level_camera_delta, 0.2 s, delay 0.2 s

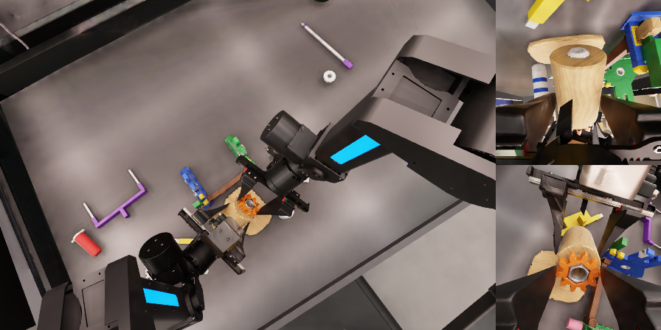R 0 652 47, -58 70 -41, -78 -33 53, 50. L -32 685 23, 56 50 66, -70 -14 70, 56. Camera 767, -1 98 19, 100 1 0

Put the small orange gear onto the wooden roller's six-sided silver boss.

R500501500500501500532 L500500500501500500459
